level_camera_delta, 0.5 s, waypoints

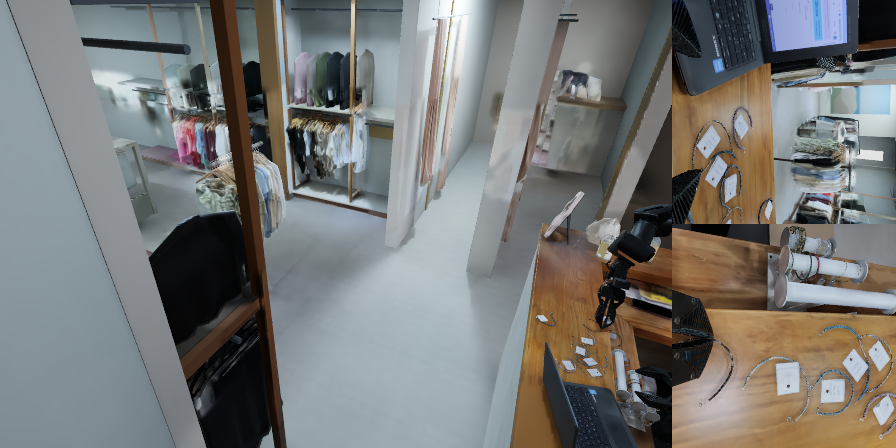R 1075 1142 1120, -23 87 -43, -87 1 49, 2. L 972 1096 831, -79 27 55, 56 -1 83, 95. Camera 1361, 0 51 86, 100 0 0

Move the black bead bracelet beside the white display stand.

R498475499499499502498
